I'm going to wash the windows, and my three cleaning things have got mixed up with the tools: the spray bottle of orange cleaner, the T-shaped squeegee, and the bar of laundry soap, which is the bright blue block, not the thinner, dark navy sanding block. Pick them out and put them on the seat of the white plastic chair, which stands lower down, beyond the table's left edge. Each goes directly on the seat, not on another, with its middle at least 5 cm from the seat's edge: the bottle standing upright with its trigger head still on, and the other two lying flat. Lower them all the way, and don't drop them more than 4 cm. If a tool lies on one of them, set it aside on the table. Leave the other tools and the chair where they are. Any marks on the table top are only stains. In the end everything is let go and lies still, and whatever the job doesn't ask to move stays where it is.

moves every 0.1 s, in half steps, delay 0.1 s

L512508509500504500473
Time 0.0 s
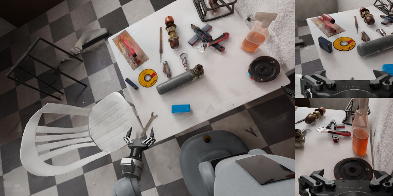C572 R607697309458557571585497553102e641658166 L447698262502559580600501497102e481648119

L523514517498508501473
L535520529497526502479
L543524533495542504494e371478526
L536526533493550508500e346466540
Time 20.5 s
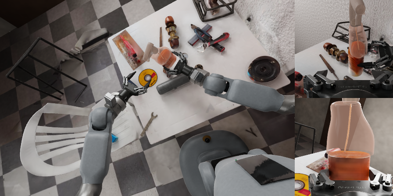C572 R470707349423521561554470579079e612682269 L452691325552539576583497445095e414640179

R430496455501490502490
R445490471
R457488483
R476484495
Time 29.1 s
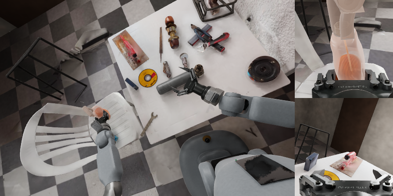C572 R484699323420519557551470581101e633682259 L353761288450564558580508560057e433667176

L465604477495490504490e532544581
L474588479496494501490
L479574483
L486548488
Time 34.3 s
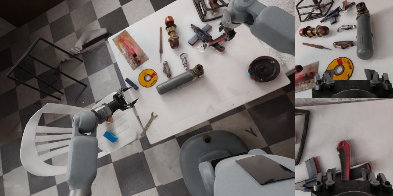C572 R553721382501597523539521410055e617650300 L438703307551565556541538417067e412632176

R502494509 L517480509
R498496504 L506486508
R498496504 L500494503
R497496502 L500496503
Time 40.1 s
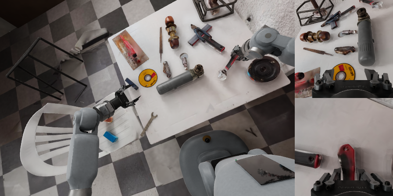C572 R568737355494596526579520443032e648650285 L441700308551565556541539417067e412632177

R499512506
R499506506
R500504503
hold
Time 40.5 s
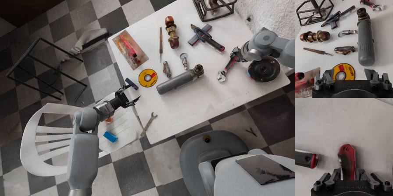C572 R567738355493596526579521443032e648651284 L441700308551565556541539417067e412632177

hold
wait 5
R501500502502500499522
R501498502502500499522
R501498502500500500519
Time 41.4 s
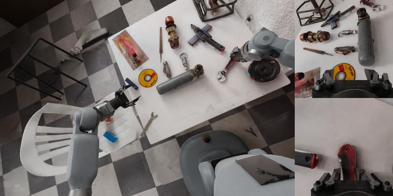C572 R567738355493596526579521443046e647651284 L441700308551565556541539417067e412632177

R501498502500500500506
R503482500
R503468500
R501442504503500500500
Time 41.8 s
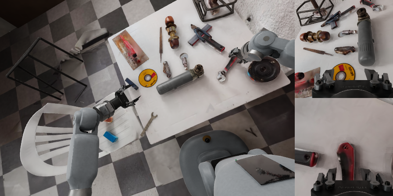C572 R567737354494596526580520443051e648650284 L441700308551565556541539417067e412632177

R498426504504496499500
R480422520518480497525
R464428535526464495525e506464518
R455448540528456494518e501470517
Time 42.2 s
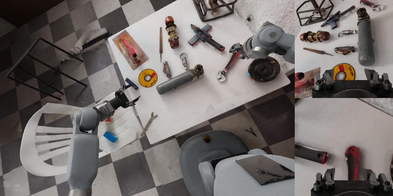C572 R563723357491594534587524456072e650646286 L441700308551565556541539417067e412632177

R458462547531456491505
R457478546530456492500
R450484543528454491500
R453490547528456491500
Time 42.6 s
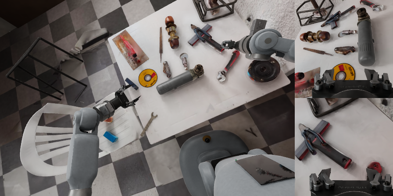C572 R554718366483585549597524493076e649643288 L441700308551565556541539417067e412632177

R452492549530456492500
R456500551528456491500
R458504550528458491500e488504507
R457512553528458491500e483506508
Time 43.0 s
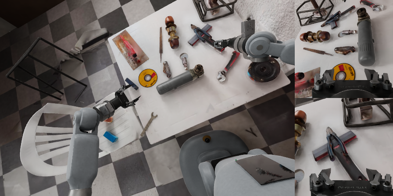C572 R544717376469575559594516529076e647642290 L441700308551565556541539417067e412632177

R459520552527458492500
R468530550518470494500
R475532552512482496500
R479526541508494497500
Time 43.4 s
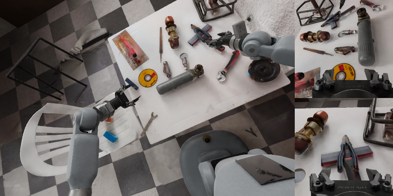C572 R536723384457568560585507552076e642644293 L441700308551565556541539417067e412632177

R489520531
R493506518
R500498510
R500494507
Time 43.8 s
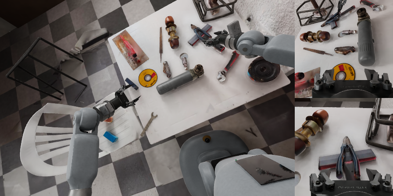C572 R534726387458568561585506552076e638645294 L441700308551565556541539417067e412632177

R500494507
R500494507
R499494506
R499494506
R498496504
R498496504
R501496504
R501496504
R501496504
R501496504
R501496504
R500498503
hold
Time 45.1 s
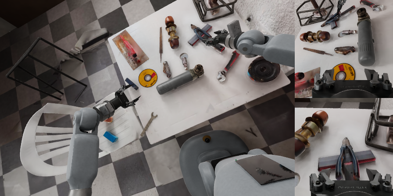C572 R534725388458567561585506552076e637645295 L441700308551565556541539417067e412632177

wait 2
R490514513500498500500
R479528526
R477538533
R478540534
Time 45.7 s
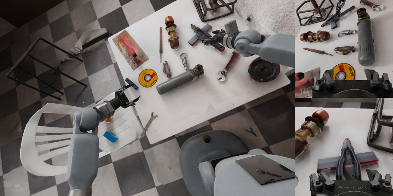C572 R531730392457567561585506553076e632647296 L441700308551565556541539417067e412632177

R485532529
R491524522
R497512510500500500460
R500504503500498500460
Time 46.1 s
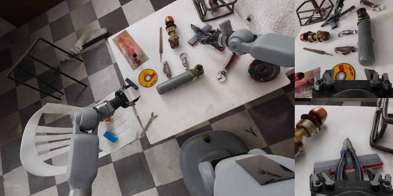C572 R528734396458567561585506553067e626648298 L441700308551565556541539417067e412632177

R500502500500500500460
R503502500500500500460
R503500500500500500460
R502500499500500500460
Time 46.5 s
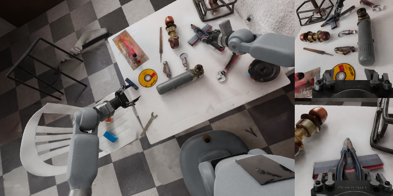C572 R528734396457567561584505553050e626648298 L441700308551565556541539417067e412632177

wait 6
R501486502
R501470502
R502444493
R503424488501502502490
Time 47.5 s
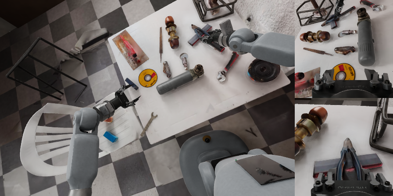C572 R530731395458568560585505553051e630647297 L441700308551565556541539417067e412632177

R520426457505510504490
R536438429510518503490
R562466407510524503490
R577478406511528504490e576530432
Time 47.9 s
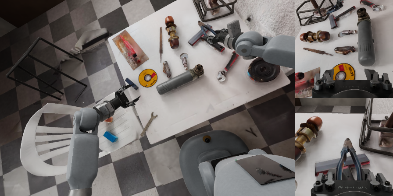C572 R537721386466565568590502543051e640646293 L441700308551565556541539417067e412632177

R601494445512530503490e564532433
R613508479511532501490
R613522529513534500490
R603530559513534500490
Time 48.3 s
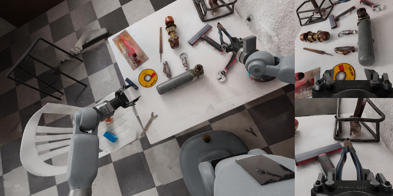C572 R561722379484558580598500520051e651651282 L441700308551565556541539417067e412632177

R583542572510528500490
R566548573508522501490e470542493
R536554550506512501490e468542492
R522560529503506500490
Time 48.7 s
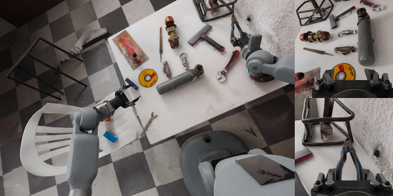C572 R575731392497553585600499504051e648656280 L441700308551565556541539417067e412632177

R504546512
R502530506
R497514502
R497506502
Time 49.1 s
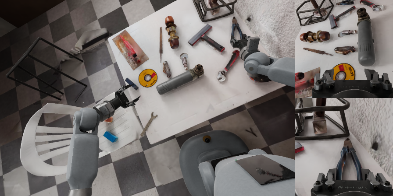C572 R576738393497553585600499504051e645659280 L441700308551565556541539417067e412632177

R496502501
R496502501
R496502501
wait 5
R499500498498500501526
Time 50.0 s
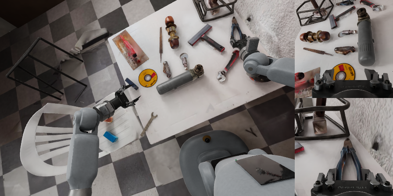C572 R575738394497552585600499504051e644660280 L441700308551565556541539417067e412632177

R499498498498500501526
R499496498499500498523
R501496502500500500507
R504484495
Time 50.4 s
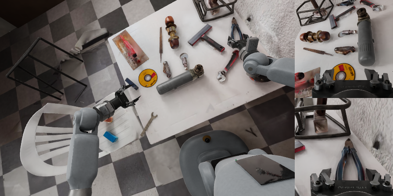C572 R575738393497553585600500504075e645659279 L441700308551565556541539417067e412632177

R503472488
R503458475500498500500
R499452466500494500500
R482452451499478498495
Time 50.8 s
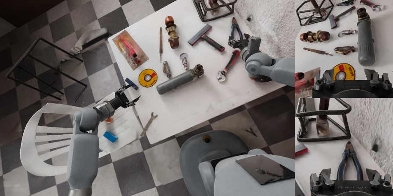C572 R574731389495553585600500506075e650656278 L441700308551565556541539417067e412632177

R465458438497460500495
R456470436499452498500e561460468
R455476438499452498500e549464472
R445492441496452498500
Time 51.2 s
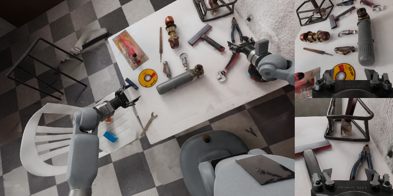C572 R564725376468554578593500538071e659649274 L441700308551565556541539417067e412632177

R444496450498452497500
R449508479499466498500
R461518505499480498500
R472522516500492500500
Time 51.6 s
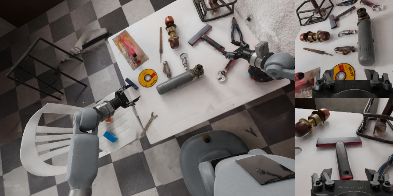C572 R553727370450556566580500560071e661647274 L441700308551565556541539417067e412632177

R485516519e479524506
R495510514e488516501
R501504504
hold
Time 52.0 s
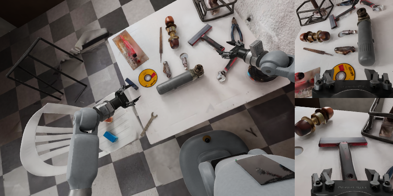C572 R551729372449556566579500561071e657650276 L441700308551565556541539417067e412632177

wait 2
R490508510500502500500
R479518519500504500500
R470526530
R472530539502504499500
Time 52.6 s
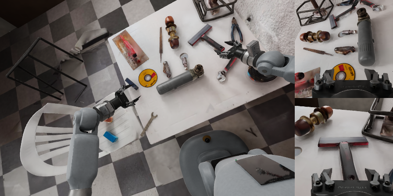C572 R547732375450556566580500560071e654652278 L441700308551565556541539417067e412632177

R475528539
R478526534
R485518527
R491512522
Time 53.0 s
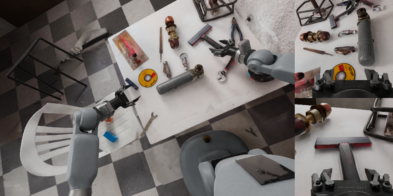C572 R543737381451556567581500559071e647656281 L441700308551565556541539417067e412632177

R496506511500500500460
R499500506500500500460
R500498503500500500460
R500498503500500500460
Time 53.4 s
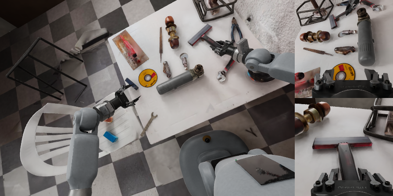C572 R542738382451556567581500559038e645657282 L441700308551565556541539417067e412632177

R500498503500500500463
R500498503500500500463
R500498500500500500463
hold
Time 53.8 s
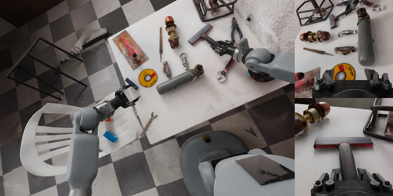C572 R542738382451556567581500559037e645656282 L441700308551565556541539417067e412632177

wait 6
R500484497
R500470493
R497444487
R495426481503498500490
R489406463504490499490
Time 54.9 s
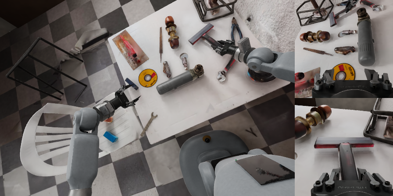C572 R543730379452556567581499559037e650653281 L441700308551565556541539417067e412632177

R484398447504482499490
R476392430509470498490e553464474
R468392419513462497490e551462471
R459404408515456496490
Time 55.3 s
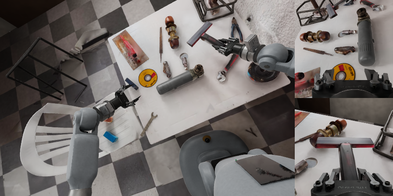C572 R539710366441554560568494573037e659645278 L441700308551565556541539417067e412632177

R452414401515452493490
R437428402515452493490
R426440400514452495490
R411460407512452493490
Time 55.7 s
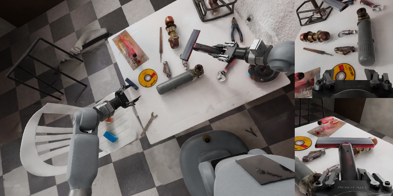C572 R529697348427552545543484589037e663639277 L441700308551565556541539417067e412632177

R400472415514452492490
R383492426515450493490e436528551
R379506437514450495490e418536558
R377524458514454495490
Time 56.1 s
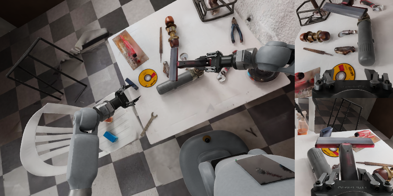C572 R506695330418554519504472596037e651641287 L441700308551565556541539417067e412632177

R374532471514454495490
R376546479512454493490
R379550490514454492490
R389552500512464493490e365522538
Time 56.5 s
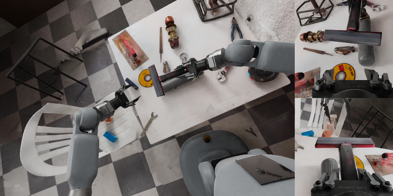C572 R481702323418557496470463588037e629645298 L441700308551565556541539417067e412632177

R395548505509474495490e372528520
R413538501503486498490
R426532499502494499490
R449520496
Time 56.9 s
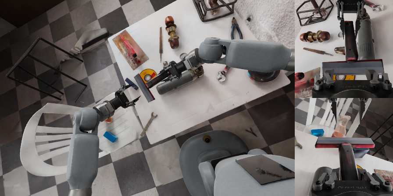C572 R464710324420559488459460582037e608648302 L441700308551565556541539417067e412632177

R461510492
R481504495
R492504496
R497504500
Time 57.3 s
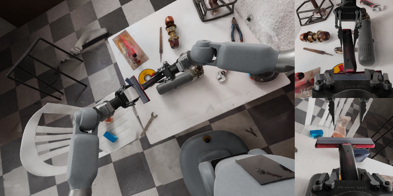C572 R459711323420559488458460582037e602649302 L441700308551565556541539417067e412632177

hold
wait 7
L512514506
L523526513500496500500
L535538526502494499500
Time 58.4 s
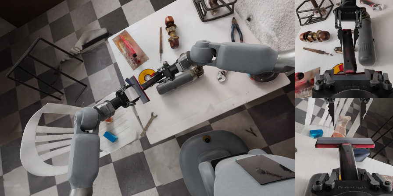C572 R459711322420559488458460582037e602649302 L442703309550565557542539418067e413636178

L538542536502494499500
L535540536
L526532533
L514524525
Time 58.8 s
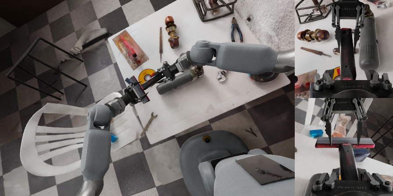C572 R459711322420559488458460582037e602649302 L449710316549564558544539419067e416645182

L511520517
L503510508498500501460
L500504503498500501460
L497500502500500500460
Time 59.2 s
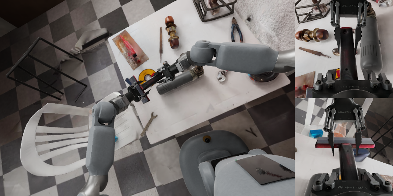C572 R459711322420559488458460582037e602649302 L451713318549565558544539419038e417648184

L497502500500500500462
L499502498500500500465
L499502498500500500465
L499502498500500500465
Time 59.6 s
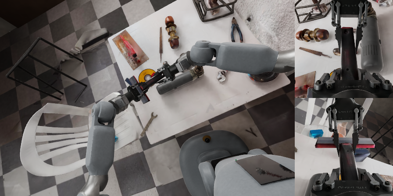C572 R459711322420559488458460582037e602649302 L451713318549565558544539419036e417648184

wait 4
R501498502500498500522
R501496502500498500522
R501496502500500500520
R500496497499500498507
R507486500 L488502494
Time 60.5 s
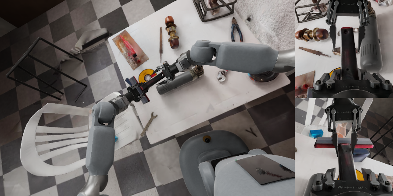C572 R459711323420559488458460582057e602649303 L451713318549565558544539419036e417648184

R514476502 L476506485499498498490
R524460505 L453496475499492496490
R529452505 L440480468500488493490
R535438506 L419470464496476485490
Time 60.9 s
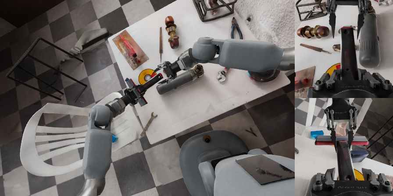C572 R462705323420559488458461582057e606646304 L443712313549563560548537421036e416642179

R539432505 L411468463495464476490
R536436505 L411484463492456473490
R530446502 L418498462491454472490
R521462501e522494499 L422516461490454470490e513492455
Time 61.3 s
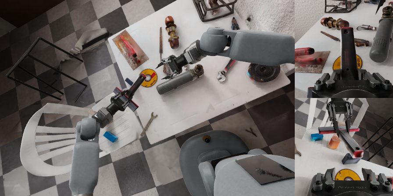C572 R469693324420559488458461582057e613642305 L427707306542557571575521438036e414633170

R517472502e516500498 L420528461490454470490e523522455
R510486500 L420548461488454469490
R506498498 L417562461487454470490
R505504496 L420584461484452472490
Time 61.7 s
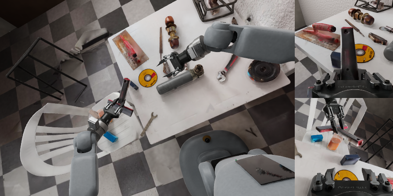C572 R471689325420559488458460582057e615641305 L411715299530555578594498465036e418636163

R504504499 L425598462482452473490
R504504499 L438610462482456476490
R504504499 L441614462481458479490
R504504499 L448618459481460485490e536568508
